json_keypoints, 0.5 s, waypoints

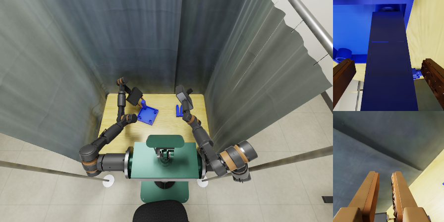R 459 -118 448, 93 -3 -38, -33 -55 -77, 10. L 558 207 96, -22 -59 -78, 93 -37 2, 54. Camera -133 2 1233, 48 -1 -88, 0 -100 1
{"right": {"points": [347.6, -115.1, 493.3, 463.6, -109.9, 459.4, 453.8, -126.3, 436.5]}, "left": {"points": [583.9, 277.1, 189.6, 592.1, 193.1, 96.6, 523.6, 220.1, 95.3]}}

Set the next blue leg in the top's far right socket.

{"right": {"points": [347.7, -115.2, 493.5, 463.7, -110.0, 459.7, 453.8, -126.6, 436.6]}, "left": {"points": [585.5, 270.3, 256.4, 601.1, 190.0, 161.1, 532.1, 217.4, 155.8]}}
